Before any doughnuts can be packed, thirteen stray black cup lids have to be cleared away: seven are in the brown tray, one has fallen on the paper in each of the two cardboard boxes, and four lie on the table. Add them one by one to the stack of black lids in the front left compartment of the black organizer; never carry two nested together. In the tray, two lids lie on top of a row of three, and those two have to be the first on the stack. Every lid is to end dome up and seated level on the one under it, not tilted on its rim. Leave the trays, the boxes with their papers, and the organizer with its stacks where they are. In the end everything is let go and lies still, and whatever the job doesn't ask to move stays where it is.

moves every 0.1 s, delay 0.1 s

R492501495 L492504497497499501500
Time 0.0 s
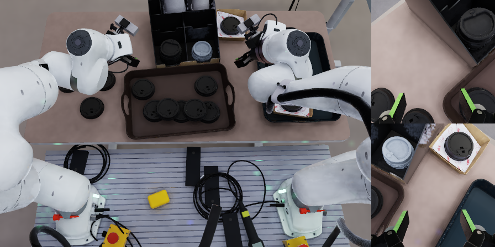C568 R560741420481586547580486558087e610633296 L448740419517586548584512448088e405630294

R484501490498500499500 L485508493494499502500
R469502481496499498500 L470513487485497505500
R462501476494499497500 L462516483477495507500
R451502470491499496500 L458516483473495509500
R448503468489499495500 L459517485474495509500
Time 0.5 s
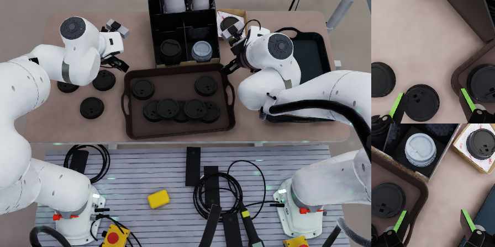C568 R545743411483590540578488561087e607633295 L435747412508597524587505451088e404630294

R445503468488499495500 L469516488482496507500
R445504469488498495500 L478510493490498504500
R445504468487498494500 L491503495496500501500
R445503468487499494500 L496500499
R445503469488499494500 L501499502
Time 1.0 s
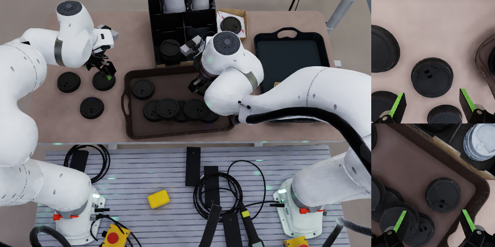C568 R517745391491598519575494566087e600634302 L423753406500600500589500454088e405630302

R445503469489498495500
R449503471491498496500
R453502474492499496500
R466502482495500497500
R476501488
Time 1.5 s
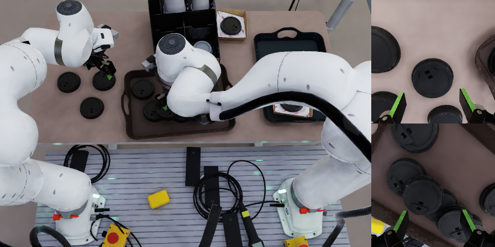C568 R491747374499600501573500569087e590637317 L423753406500600500589500454088e405630302

R491499496
R498499498
hold
R501499502
hold
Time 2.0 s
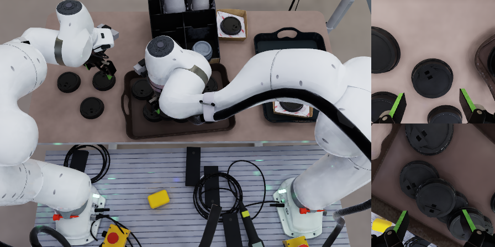C568 R487747372500600500573500568087e587639320 L423753406500600500589500454088e406630302

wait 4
R500509502500501500500
R501518503499502500500
R500526502
R499527502
R498519500
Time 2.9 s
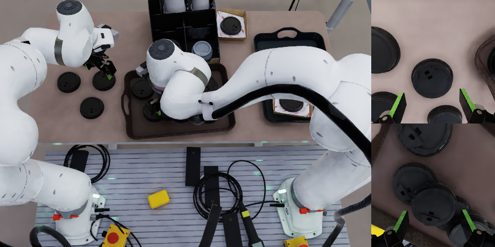C568 R487755373500600499574500567087e586640323 L423753406500600500589500454088e406630302

R499514500
R499505500501500500480
R500501500501500500480
R499499500500500500482
R500500500500500500492
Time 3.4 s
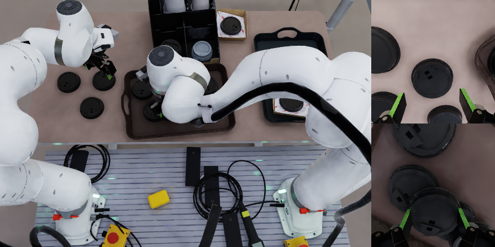C568 R487759372500600500574500567075e585641325 L423753406500600500589500454088e406630302

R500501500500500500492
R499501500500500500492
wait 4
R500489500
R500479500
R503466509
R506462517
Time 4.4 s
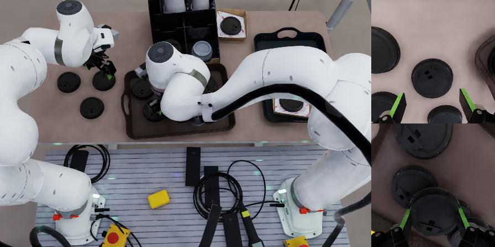C568 R487753374500600501574499567071e585641324 L423753406500600500589500454088e406630302

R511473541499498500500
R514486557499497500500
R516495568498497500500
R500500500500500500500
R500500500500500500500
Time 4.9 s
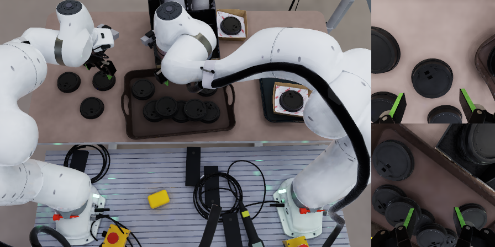C568 R492744397500600499573500569067e586642329 L423753406500600500589500454088e406630302

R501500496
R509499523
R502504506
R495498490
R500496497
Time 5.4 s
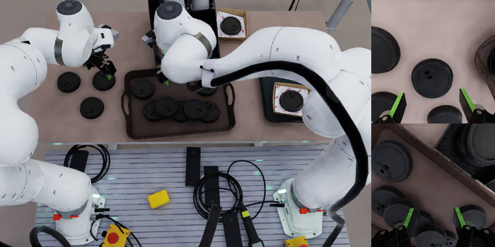C568 R492744397500600500572500569067e586643330 L423753406500600500589500454088e406630302

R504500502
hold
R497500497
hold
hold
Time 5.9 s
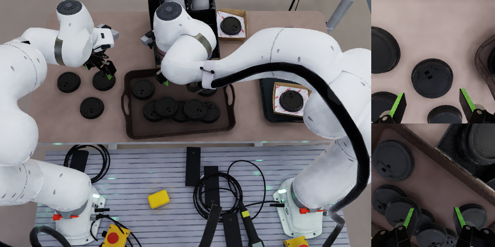C568 R492744397500600500572500569067e586642329 L423753406500600500589500454088e406630302

hold
R506501493500500500520
R511502486500500500520
R523504472500499500518
R530506463499499501509
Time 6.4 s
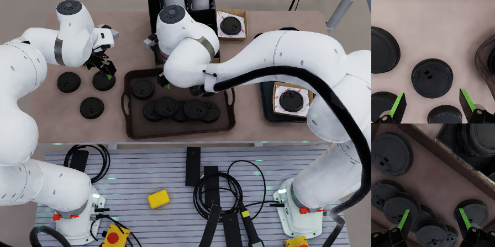C568 R496744393501600500572500569083e589640325 L423753406500600500589500454088e406630302

R535508458
R533508458499498501500
R524506468
R516504478
R507502491
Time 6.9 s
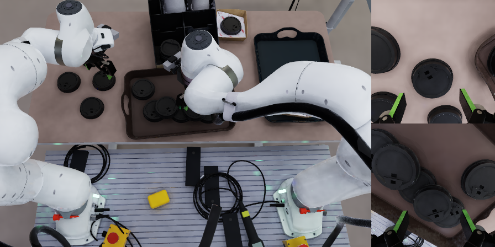C568 R511747374500600498571501571087e597634306 L423753406500600500589500454088e406630302

R502502497
hold
hold
hold
hold
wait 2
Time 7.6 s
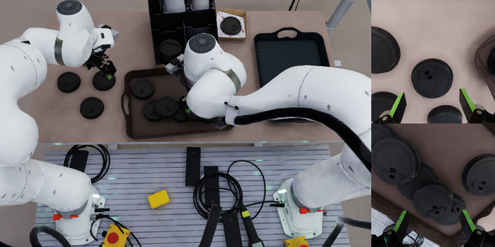C568 R513748373500600498571502571087e598634304 L423753406500600500589500454088e406630302

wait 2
R498508498500502500500
R497516496500504500500
R497524497500503500500
R499525499
R500519501
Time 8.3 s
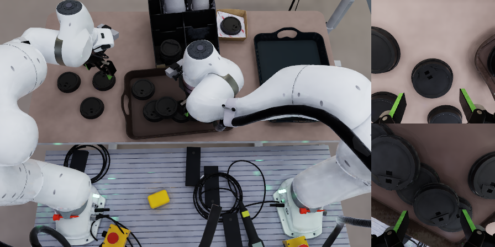C568 R512755371500600497573502568087e596634307 L423753406500600500589500454088e406630302

R500514501
R500505500501501500480
R500500500501501499480
R501498500501500499482
R501499500500500500492
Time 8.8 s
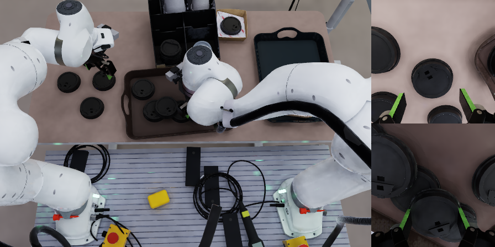C568 R511759372500600498573502568075e595635310 L423753406500600500589500454088e406630302

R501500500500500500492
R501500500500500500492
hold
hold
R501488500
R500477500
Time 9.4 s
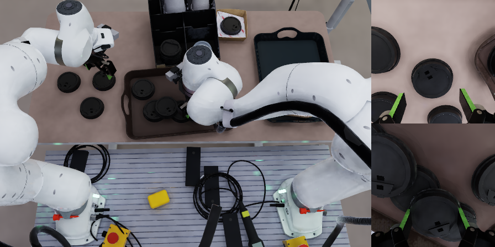C568 R512759372500600498573501568075e595635310 L423753406500600500589500454088e406630302

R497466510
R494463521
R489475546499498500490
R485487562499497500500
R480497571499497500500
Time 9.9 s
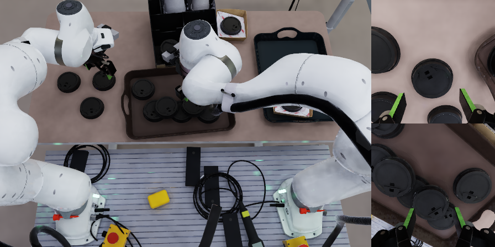C568 R508744385500600499572501569066e596635310 L423753406500600500589500454088e406630302

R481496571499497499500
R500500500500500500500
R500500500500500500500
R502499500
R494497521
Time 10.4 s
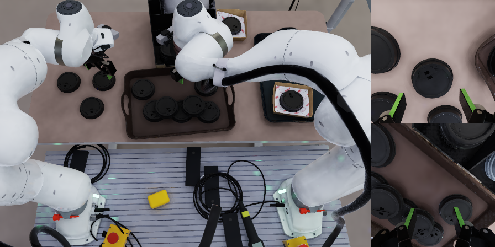C568 R504743400499600500570501571065e591639324 L423753406500600500589500454088e406630302

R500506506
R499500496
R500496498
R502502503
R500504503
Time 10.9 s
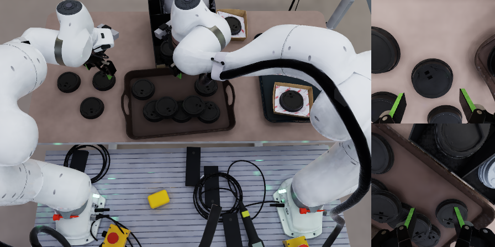C568 R504743403500600499570501571065e590640327 L423753406500600500589500454088e406630302

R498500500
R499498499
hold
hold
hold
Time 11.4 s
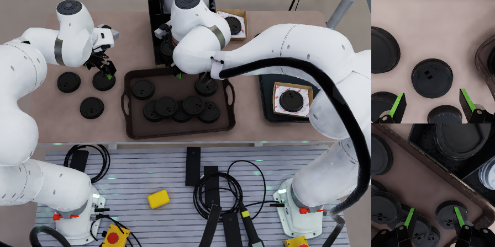C568 R503743404499600499570501571065e590640327 L423753406500600500589500454088e406630302

R502502492500499500522
R504503484500498500522
R508505469500495500520
R511507459500493500510
R512509454500492500500
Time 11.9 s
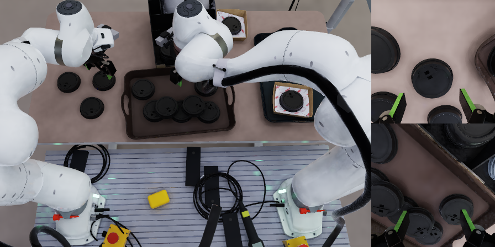C568 R506745395500600498566502575087e592638322 L423753406500600500589500454088e406630302

R512509455501492500500
R509507466501494500500
R507505476500497500500
R503502491
hold
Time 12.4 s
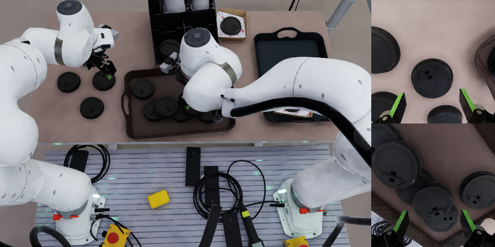C568 R511748377501600498559501581087e596635308 L423753406500600500589500454088e406630302

hold
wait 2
R499508498500500502500
R499515496499501503500
R500523496
R499524498
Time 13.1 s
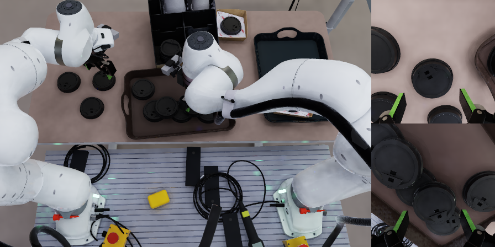C568 R511752376499600497559504581087e596635309 L423753406500600500589500454088e406630302

R498519500
R499514500
R500504500500500500480
R500500500500500500480
R500499500500500500482
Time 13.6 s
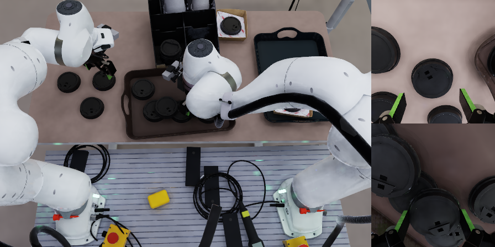C568 R511759376498600496559504581080e594636313 L423753406500600500589500454088e406630302

R500499499500500499492
R500500499500500499492
R500500500500500500492
hold
hold
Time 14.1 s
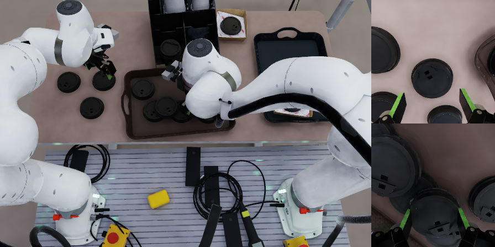C568 R510759376498600496559504581075e594635313 L423753406500600500589500454088e406630302

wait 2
R500498500
R500496500
R500493500
R501491499
R501492499
R501493500
R500496500
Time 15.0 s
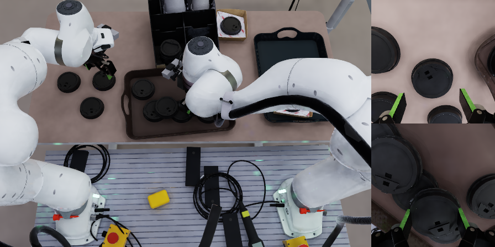C568 R510756376498600496559504581075e595635311 L423753406500600500589500454088e406630302

R500497500
hold
hold
R500489499
R500479499
R498467508
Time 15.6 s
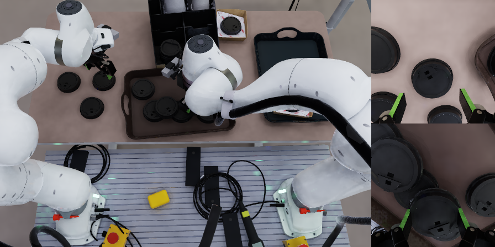C568 R510753376498600496559504581075e595635311 L423753406500600500589500454088e406630302

R497464517500501499490
R491476540500503499490
R487488556501504499490
R483500567501505499490
R482498568501505498490
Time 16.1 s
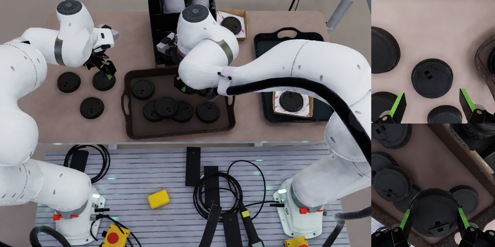C568 R506741394498600498563503578075e593637318 L423753406500600500589500454088e406630302

R483494562502505498490
R484495558501505498490
R489498543501503499490
R491497531
R496497512
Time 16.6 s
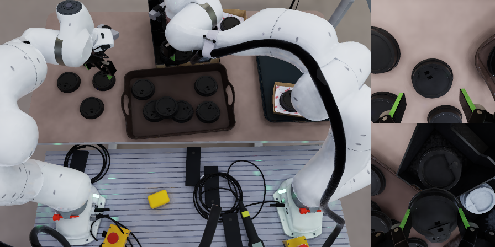C568 R498740423499600500568501573075e585649340 L423753406500600500589500454088e406630302

R499498503
hold
hold
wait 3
R490502511
R480505522
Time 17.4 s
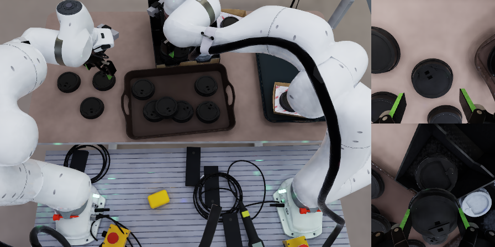C568 R497740425499600500568500573075e583651343 L423753406500600500589500454088e406630302

R476512527
R480515524
R490511512
R497509503
R502509499
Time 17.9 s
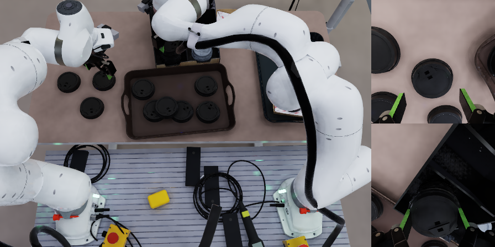C568 R488746434500600500568500573075e576662352 L423753406500600500589500454088e406630302

R501509501
R500507501500500500514
R500504501500500500512
R500502500500501500512
R500500500
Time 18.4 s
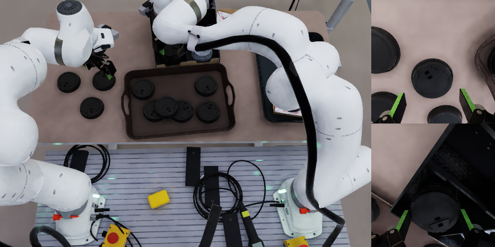C568 R488749434500600500568500573085e576662352 L423753406500600500589500454088e406630302

R500491500
R500481500
R500475490
R498475480499499500500
R497489460499498500500
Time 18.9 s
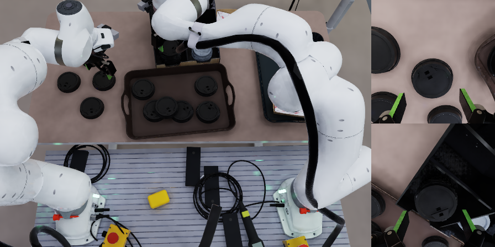C568 R488742432500600501568500573087e577659349 L423753406500600500589500454088e406630302

R497501447499497500500
R497511437500497500500
R497511437501497501500
R497510437500496501500
R498510437500496500500
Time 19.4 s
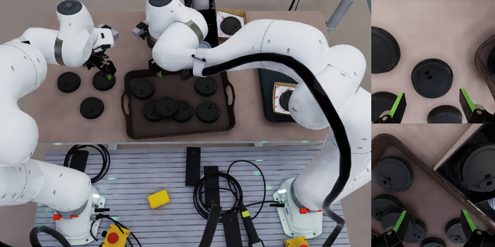C568 R486743403500600500563500577087e582647335 L423753406500600500589500454088e406630302

R497510442
R497509447500498501500
R498506462
R499504474
R499502489
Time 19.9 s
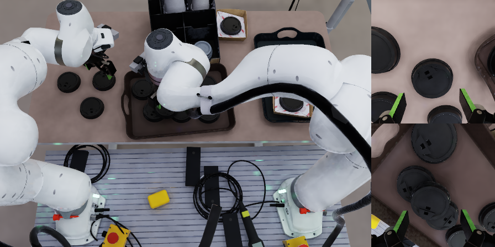C568 R486747376500600500560500580087e586640322 L423753406500600500589500454088e406630302

R499501497
hold
hold
hold
hold
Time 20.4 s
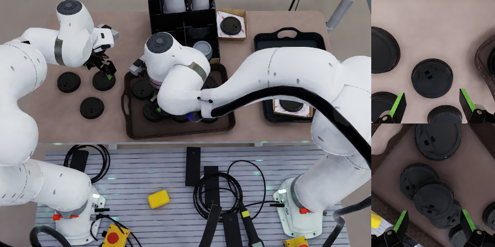C568 R486747375500600500560500580087e586640321 L423753406500600500589500454088e406630302

R499509499
R499518498
R499526499
R499526501
R499519501
R500514501
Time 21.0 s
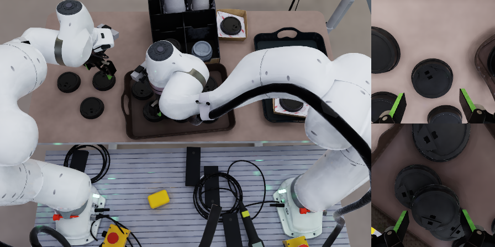C568 R486757374500600500560501580087e584641324 L423753406500600500589500454088e406630302

R500505501501501500480
R500500501501501500480
R500499500501500500482
R501500500500500499492
R501501500500500499492
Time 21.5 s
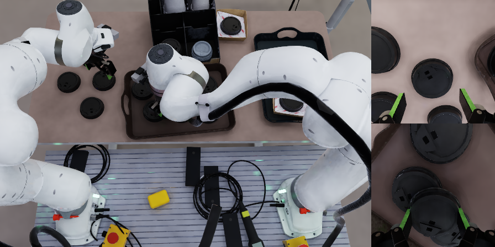C568 R485759374499600500560500580075e583642325 L423753406500600500589500454088e406630302

R500500501500500500492
hold
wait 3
R500489500
R500478500
R504465510
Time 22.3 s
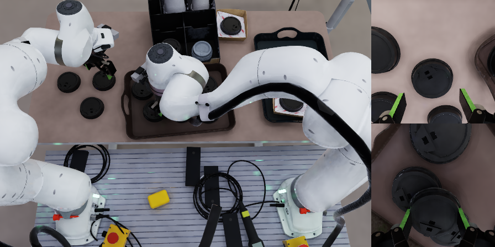C568 R485757374499600500560500580075e584642325 L423753406500600500589500454088e406630302

R507461520
R513473544499498500490
R517486559499497499490
R519495569499496500490
R517493569500496500490
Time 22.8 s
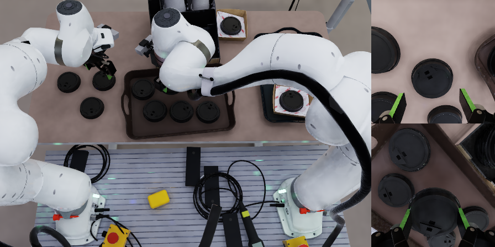C568 R491743395500600500558500581075e586642327 L423753406500600500589500454088e406630302

R516490564500497500490
R515491559499497499490
R511495545
R508496532
R502496512
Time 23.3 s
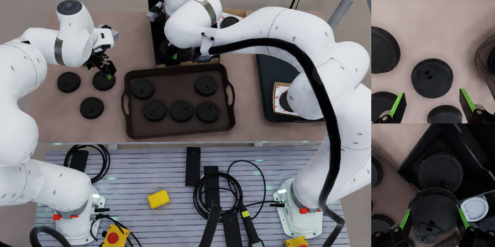C568 R498741425500600500555500584075e584650342 L423753406500600500589500454088e406630302

R500497503
hold
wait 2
R489502508500499500490
R478504516
R472509519
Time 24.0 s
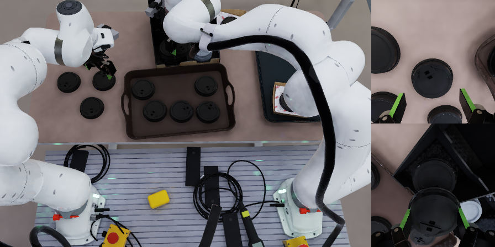C568 R496740429500600500554500584075e582653344 L423753406500600500589500454088e406630302

R477510517
R489509509
R497510503
R502510500
R500509501
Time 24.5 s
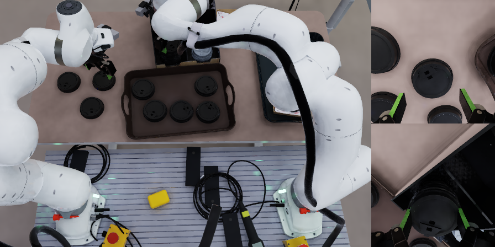C568 R488746434500600499554500584075e575662351 L423753406500600500589500454088e406630302

R500506500501500500514
R500504500501500500512
R500501500500500500512
R500498500
R500488500
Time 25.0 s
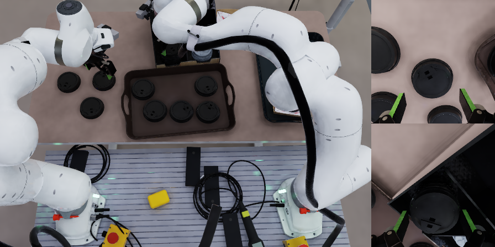C568 R488749434500600500553500585087e575662351 L423753406500600500589500454088e406630302

R500479500
R508475491
R515479482500502500500
R530498467500506500500
R539511458500508501500
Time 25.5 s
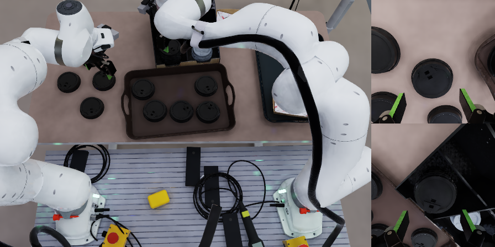C568 R493740430501600500556499583087e579656346 L423753406500600500589500454088e406630302

R546521451500509501500
R546520451501511501500
R542519453501510501500
R539518457501508501500
R529513469500506501500
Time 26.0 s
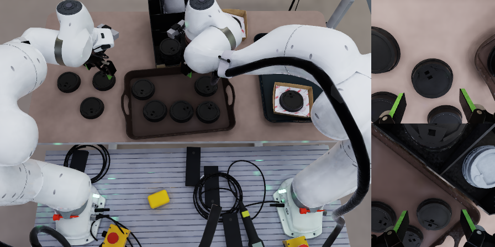C568 R516749407501600500569499572087e592639326 L423753406500600500589500454088e406630302

R520509479500503501500
R508504491
R503502497
hold
hold
